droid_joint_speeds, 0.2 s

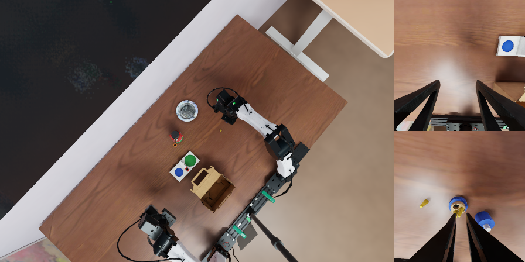R joints -6 123 93 -60 -1 -19, 403 -303 54, 0 0 -100, 20 -98 0, 19. L joints 5 89 78 -64 1 6, 328 284 183, 25 1 -97, -1 -100 -1, 62. Camera 358 -5 1345, 10 -9 -99, -75 -66 -1

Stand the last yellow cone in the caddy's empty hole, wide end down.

[0.03, -0.18, -0.32, 0.31, 0.09, 1.02, 0.81, 0.00, 0.00, 0.00, 0.00, 0.00, 0.00, 0.36]
